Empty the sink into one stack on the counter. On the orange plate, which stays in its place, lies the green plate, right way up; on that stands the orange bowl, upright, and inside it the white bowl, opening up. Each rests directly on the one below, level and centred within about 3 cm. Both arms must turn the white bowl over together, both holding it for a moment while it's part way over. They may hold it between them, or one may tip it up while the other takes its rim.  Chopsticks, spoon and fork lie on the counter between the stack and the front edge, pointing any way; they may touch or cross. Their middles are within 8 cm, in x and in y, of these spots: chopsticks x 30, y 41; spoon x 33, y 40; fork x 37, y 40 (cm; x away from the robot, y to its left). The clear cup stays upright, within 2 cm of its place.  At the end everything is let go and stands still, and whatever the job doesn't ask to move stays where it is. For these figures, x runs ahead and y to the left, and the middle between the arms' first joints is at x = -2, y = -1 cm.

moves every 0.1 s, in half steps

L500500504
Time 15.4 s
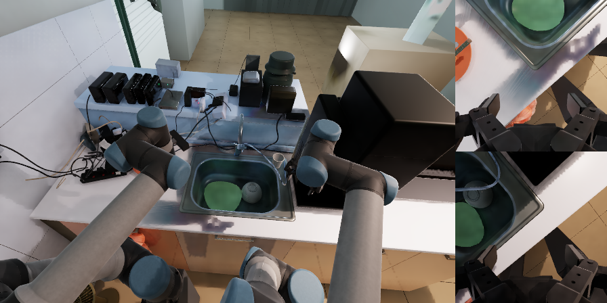C548 R571669357501600500570499429085 L446666368500600504567503426085

L497502512500504500500
L496506526500510500500
L491510540498518502500
L489514553498522502500
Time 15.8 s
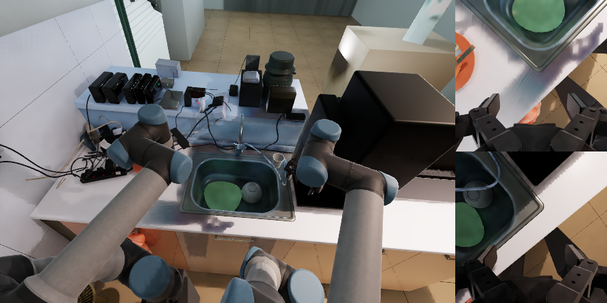C548 R571669357501600500570499429085 L445667373500600504561503421085

L482520565498526502500
L475526577498528502500
L467532584498532502500
L458538590498536502500
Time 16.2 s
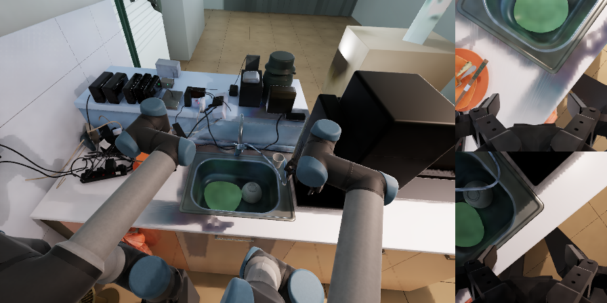C548 R571669357501600500570499429085 L440671387500600503546503411085

L450546593498538500500
L442554595498538502500
L434560594498538502500
L426566589498538502500
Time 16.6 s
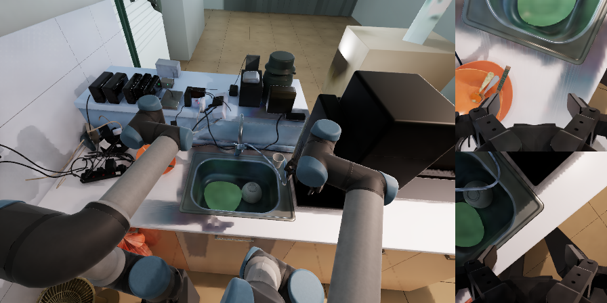C548 R571669357501600500570499429085 L432679402499600502526502404085

L419570583496538500500
L415572575496536500500
L415572569496536500500
L418570559498532500500
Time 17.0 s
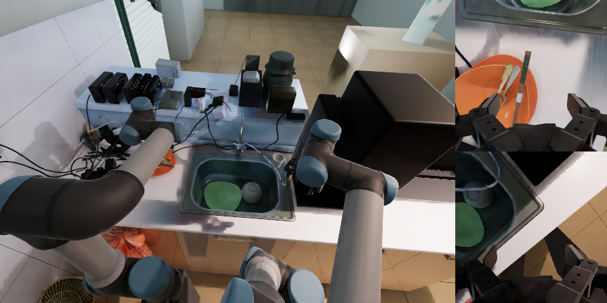C548 R571669357501600500570499429085 L415693418500600501501501400085

L423568549498530500500
L429562538498524500500
L442552528498520500500
L457540519498514500500
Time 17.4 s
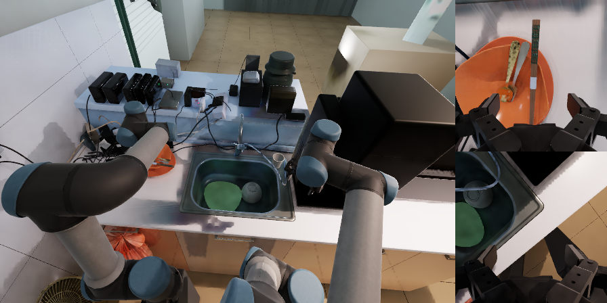C548 R571669357501600500570499429085 L403703425500600500486500401085

L473526510500510498500
L488514505
L496506500
L500504498
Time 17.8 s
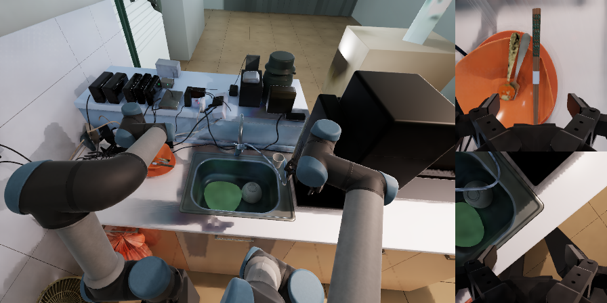C548 R571669357501600500570499429085 L401705426501600500483501402085

L500504498
L500504498
L498504498
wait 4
L500514498498500500460
L498526498498500500460
L498534498500500500460
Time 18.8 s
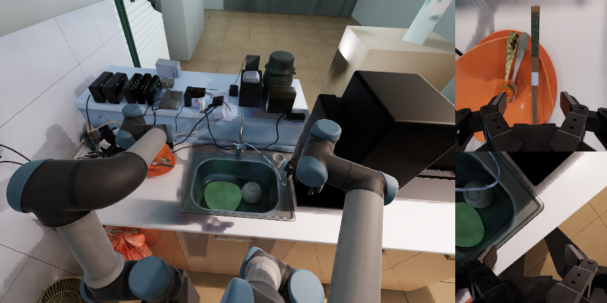C548 R571669357501600500570499429085 L401708426501600499483500402060

L496534498500500500460
L498524498500500500468
L498524500500500500476
L498526500500500500486
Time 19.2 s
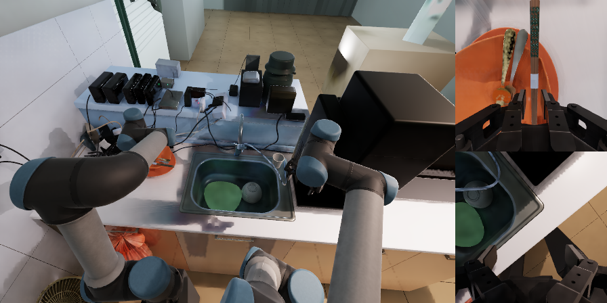C548 R571669357501600500570499429085 L400713426501600500483500402020

L496534500
L496534498
L498524498
L498516500
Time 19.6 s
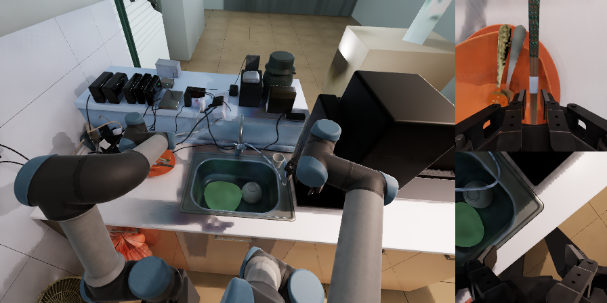C548 R571669357501600500570499429085 L400718425501600499483499402020

L498512500
L498510500502502500480
L500504500502502500480
L500500500500500500481
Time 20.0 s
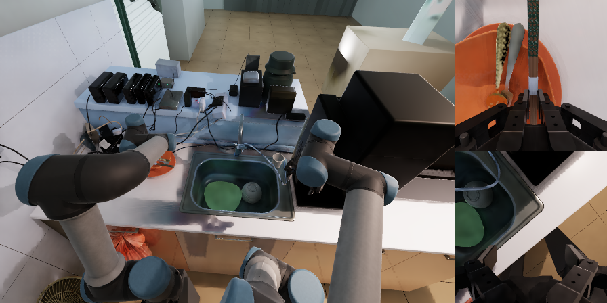C548 R571669357501600500570499429085 L400720425501600500482500402010

L500498500500500500490
L500498502500500500490
L500498502502500500490
hold
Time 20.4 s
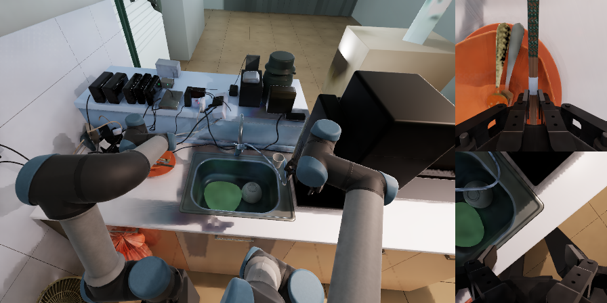C548 R571669357501600500570499429085 L400720425501600500482500402010

hold
hold
hold
L500480500
L500462500
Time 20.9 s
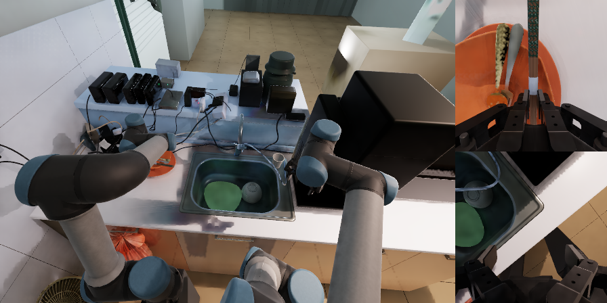C548 R571669357501600500570499429085 L400718425501600500482500402010

L493428480
L487410459
L488430463
L495470484
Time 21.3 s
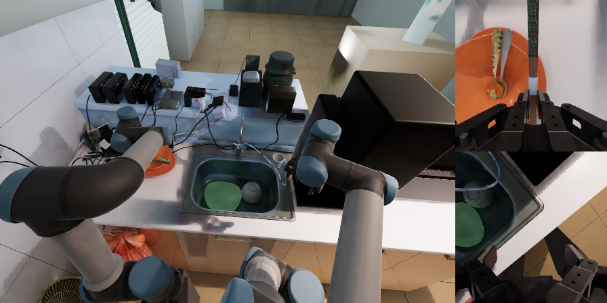C548 R571669357501600500570499429085 L398706420501600500482500402010

hold
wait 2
L501504492
L506514470
L512532441500496502490
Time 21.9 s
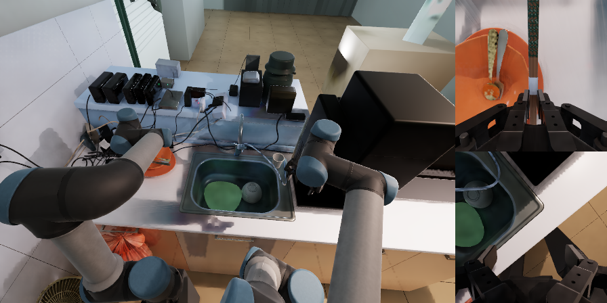C548 R571669357501600500570499429085 L398708417501600500482500402010

L518548409500494502490
L519560383500492500490
L521568363500492500490
L521572353500492500490
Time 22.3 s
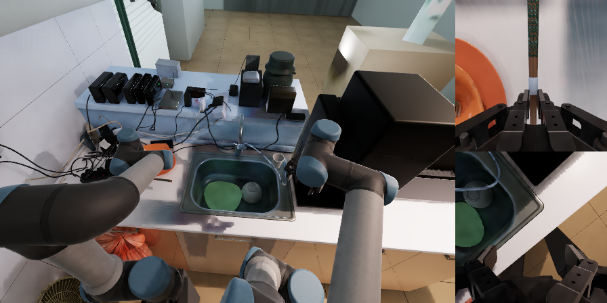C548 R571669357501600500570499429085 L401717399501600499487500401010

L519574351500492500490
L515568359502494500490
L512560373502494500490
L510548398
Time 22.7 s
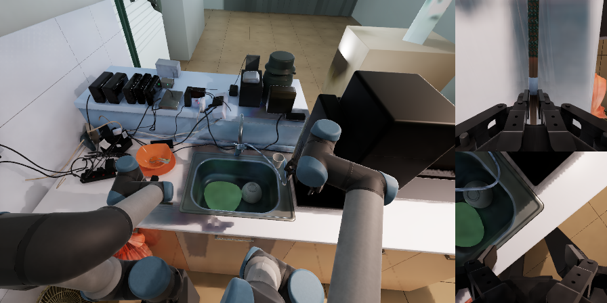C548 R571669357501600500570499429085 L405731370500600500491500400010

L506530436500496500490
L504512472
L500502494
hold
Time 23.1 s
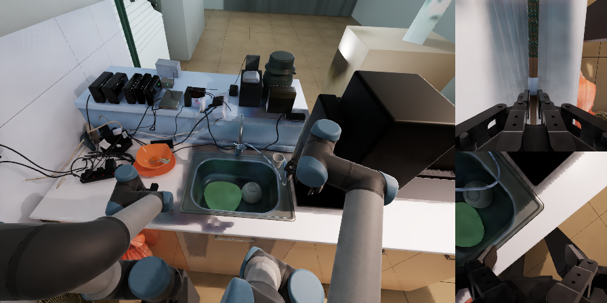C548 R571669357501600500570499429085 L405733365500600500493500400010

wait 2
L502512500
L502524500
L500534500
L500526500
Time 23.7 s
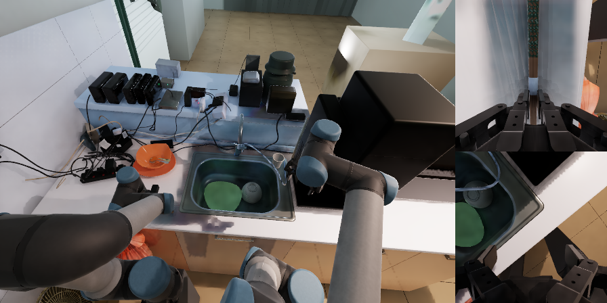C548 R571669357501600500570499429085 L405737365500600500493500400010

L500516500
L500510500
L500506500500500500526
L500504498500500500526
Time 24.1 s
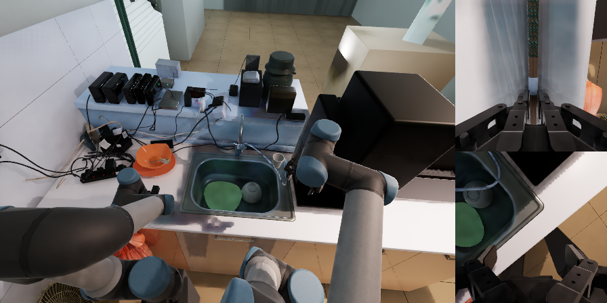C548 R571669357501600500570499429085 L405739365500600500493500400010

L500502498498500500526
L500502500498500500515
hold
hold
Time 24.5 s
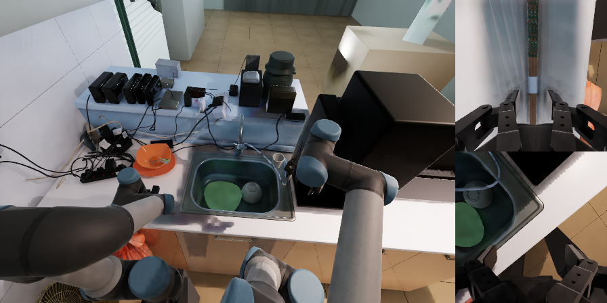C548 R571669357501600500570499429085 L405739365500600499493499400035

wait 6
L500480500
L500460500
L503432520
L505420540
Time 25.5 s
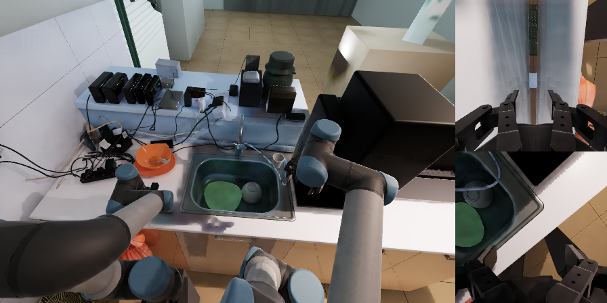C548 R571669357501600500570499429085 L405732366500600499493499400035

L508410557
L510410557
L510408557
L510408557
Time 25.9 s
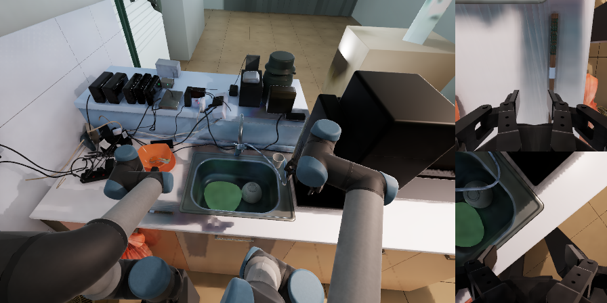C548 R571669357501600500570499429085 L407716376500600499493499400035

L506440536
L503474514
hold
hold
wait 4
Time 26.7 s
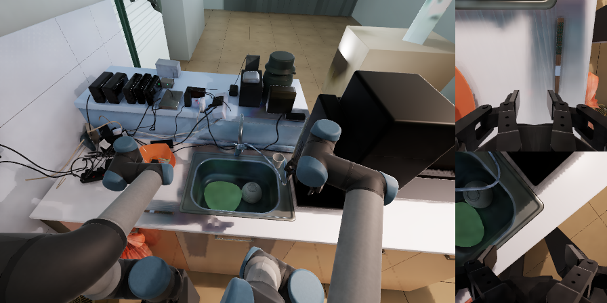C548 R571669357501600500570499429085 L408710380500600499492499400035

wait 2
L501498510500502498500
L502492532496506494500
L504486566493512490500
L502482598489518483500
L500484626487522477500
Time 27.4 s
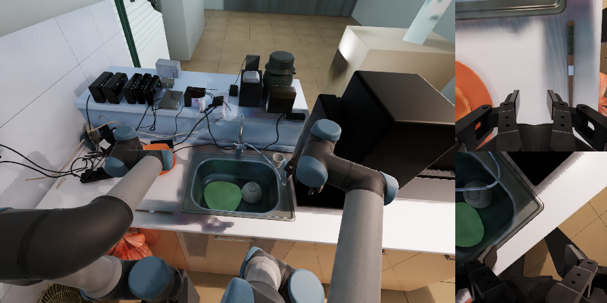C548 R571669357501600500570499429085 L408708392508600495484496401035

L493492644488524471500
L484504653488524469500
L476518651490524467500
L471528644492522467500
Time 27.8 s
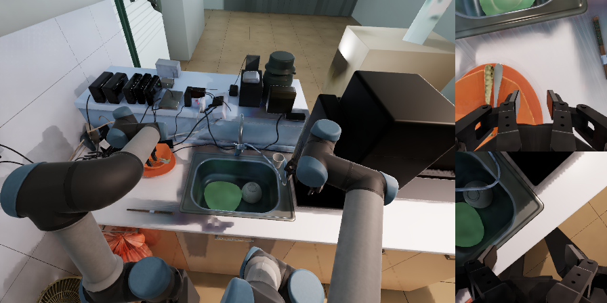C548 R571669357501600500570499429085 L406708419525596486469494405035

L468538630496520470500
L467540608498516474500
L471538580499512478500
L479528547499506486500
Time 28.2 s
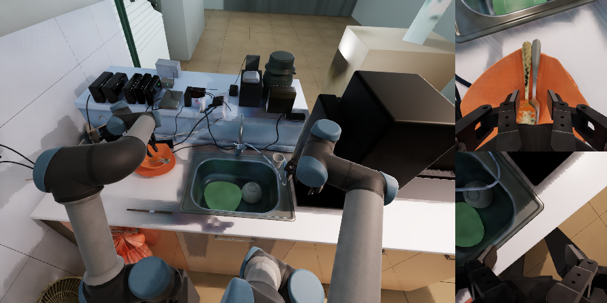C548 R571669357501600500570499429085 L401714438539590482459499409035

L489516519500502494500
L494508504
L496504500
L498502500
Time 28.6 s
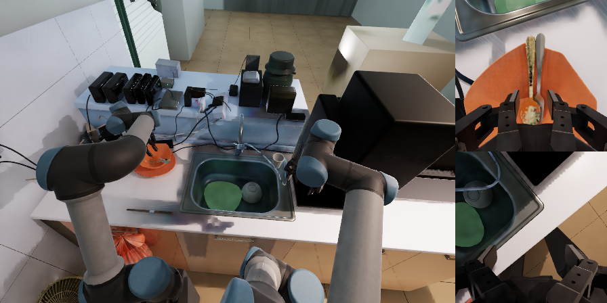C548 R571669357501600500570499429085 L400715439540590482459500409035

L498504500
L498504500
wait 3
L504512498
L508522495
L512530493
L513532491
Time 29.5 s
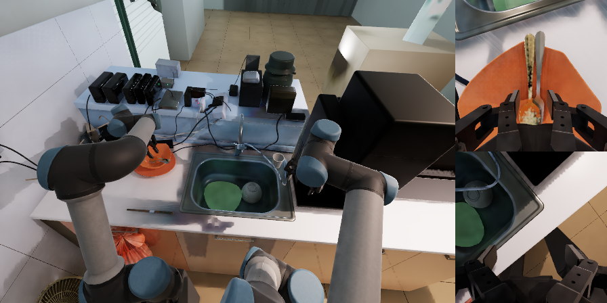C548 R571669357501600500570499429085 L401719438540590482459500409035

L514532493498502500500
L514532493
L516532493
L515530491
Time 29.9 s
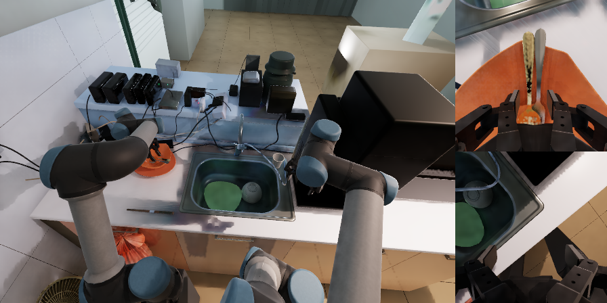C548 R571669357501600500570499429085 L403724437540590481458499409035

L512524493
L508518495
L506512498500502500464
L504506498500502500464
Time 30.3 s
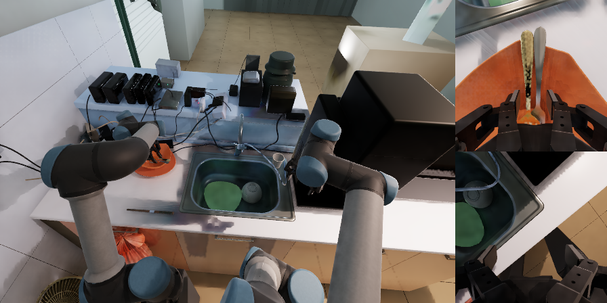C548 R571669357501600500570499429085 L404726436540590481458499409034

L504504500500500500466
L502502498500500500481
L502502498500500500493
L502502498500500500493
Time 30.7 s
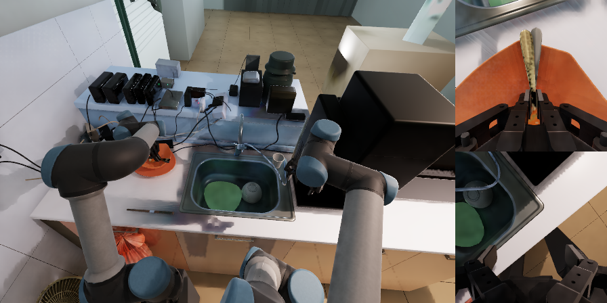C548 R571669357501600500570499429085 L404727437540590481457500410007

L502502498500500500493
hold
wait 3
L494484502
L486466505
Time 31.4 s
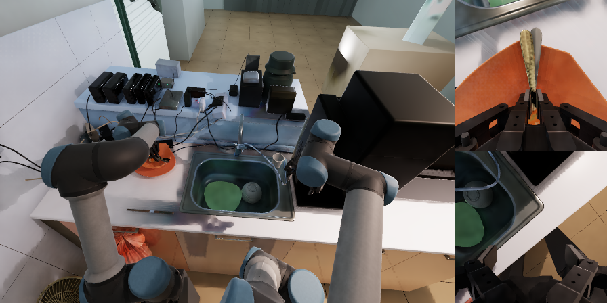C548 R571669357501600500570499429085 L404725437540590481457500410007

L483438485
L486424461
L489412445
L489412445
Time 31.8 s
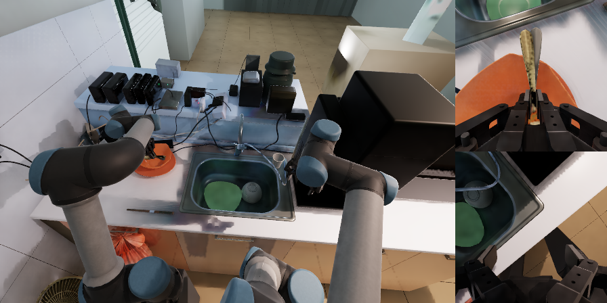C548 R571669357501600500570499429085 L401713431540590481457499410007

L493434453
L494460462
L498480468
L496482468
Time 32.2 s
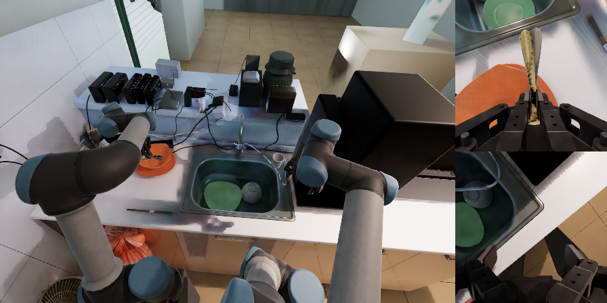C548 R571669357501600500570499429085 L401706424540590481457500410007

L498480468
L496480468
L496480468
L496484474
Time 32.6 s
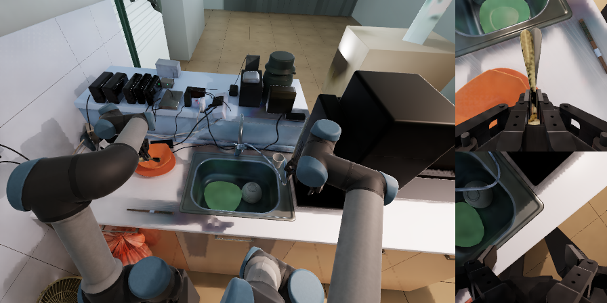C548 R571669357501600500570499429085 L400704419540590481457500410007

L498484476
L498484474
L498482468
L496480466
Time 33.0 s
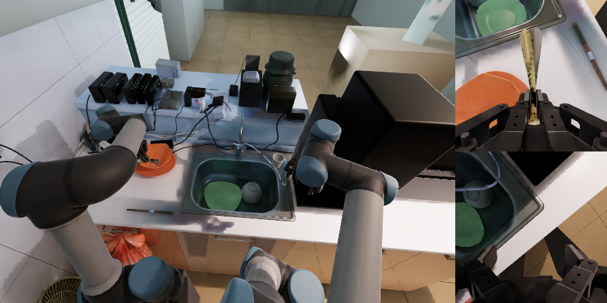C548 R571669357501600500570499429085 L400701414540590481457500410007

L496480468
L496480468
L498482470
L498484474
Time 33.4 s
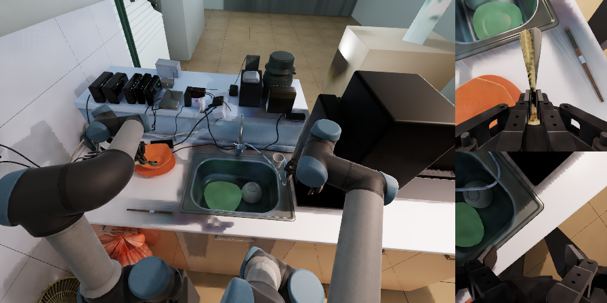C548 R571669357501600500570499429085 L399699409540590481457500410007

L498486476
L497488478
L497486478
L497488480
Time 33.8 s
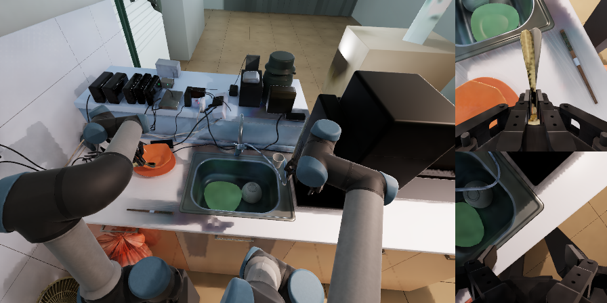C548 R571669357501600500570499429085 L399697406540590481457500410007

L497488482
L499490482
L499490484
L499490484
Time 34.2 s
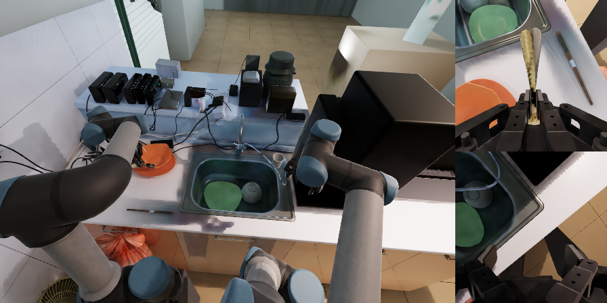C548 R571669357501600500570499429085 L398696403540590481457500410007

L499490486
L499492488
L499492490
L499492490
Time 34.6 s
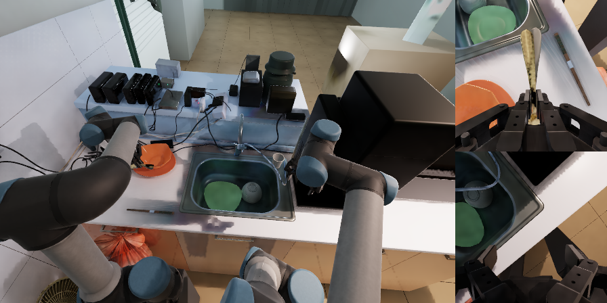C548 R571669357501600500570499429085 L398695401540590481457500410007

L499492490
L501494490
L501494490
L501494492
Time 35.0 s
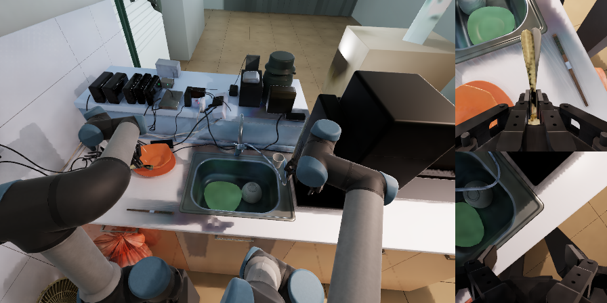C548 R571669357501600500570499429085 L398694400540590481457500410007

L499494492
L499494492
L499494492
L501494492
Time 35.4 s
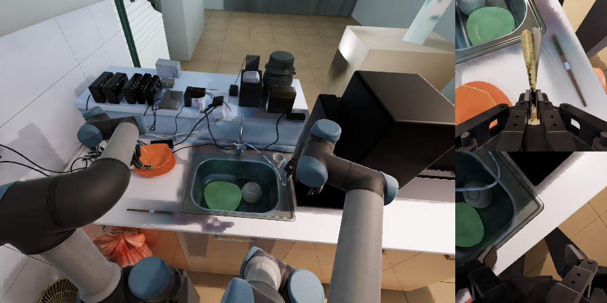C548 R571669357501600500570499429085 L398694399540590481457500410007

L501494492
L501494492
L499494492
L499494492
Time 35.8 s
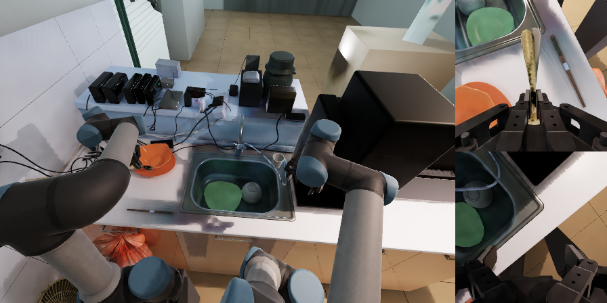C548 R571669357501600500570499429085 L398694398540590481457500410007

L498494494
L500496496
L500496496
L500496496
L500496498
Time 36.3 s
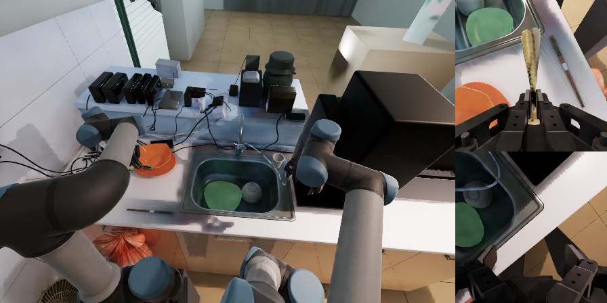C548 R571669357501600500570499429085 L398693398540590481457500410007

hold
hold
hold
L502506498
L508526495499496508493
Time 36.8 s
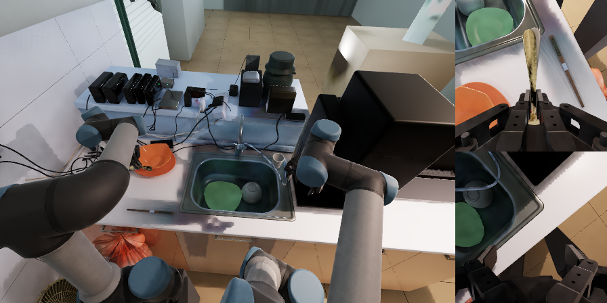C548 R571669357501600500570499429085 L398694398539590481458500409007

L515552487499492516493
L523574479498486524493
L526590470500484528493
L528598462504480532493
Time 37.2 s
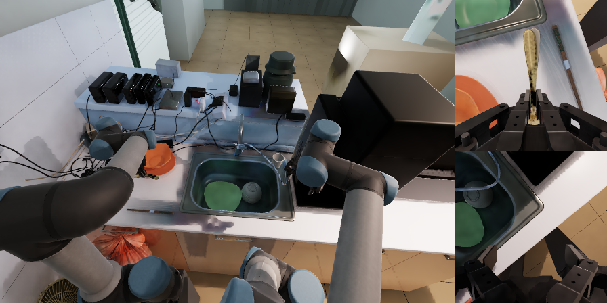C548 R571669357501600500570499429085 L402707393527595484466494406007

L527602456508478535493
L525596451510474533493
L521588447512474529493
L517574447512474525493
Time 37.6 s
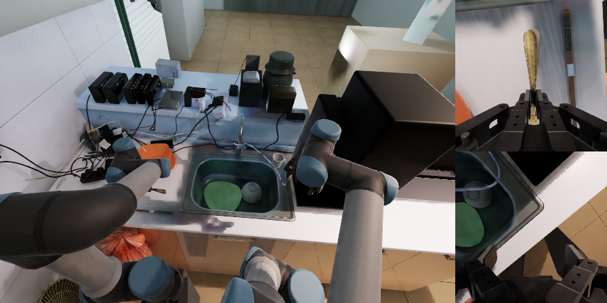C548 R571669357501600500570499429085 L406723385511599491480494402007

L511560453513478521493
L508544462511482517493
L504526476509490511493
L503510490504496504493
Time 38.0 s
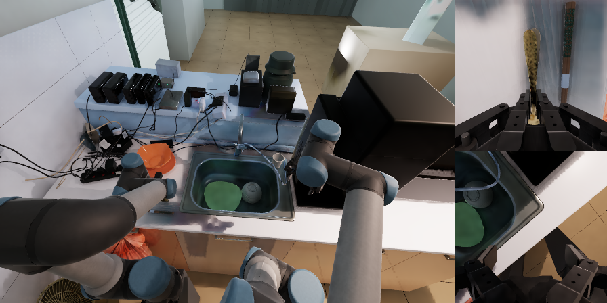C548 R571669357501600500570499429085 L407732377500600499492499400007

hold
hold
hold
hold
L502514500
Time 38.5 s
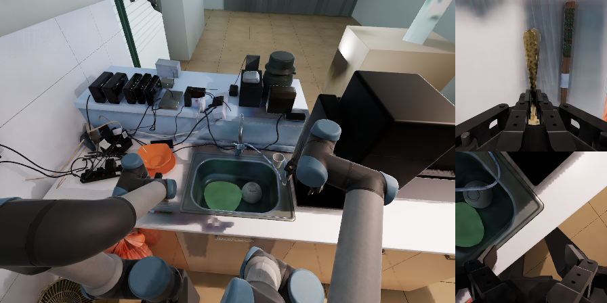C548 R571669357501600500570499429085 L407732377500600499492499400007

L502526500
L500534500
L500524500
L500516500
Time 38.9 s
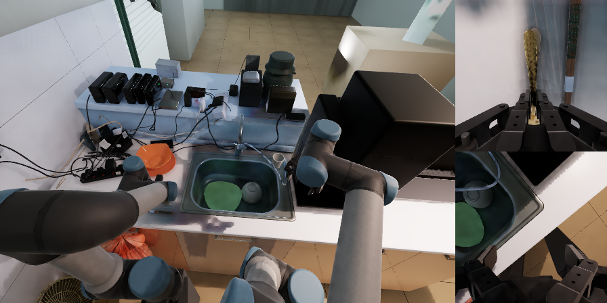C548 R571669357501600500570499429085 L407736378500600500492500400007

L502510498
L500508498500500500525
L500506498500500500525
L500504498500500500525
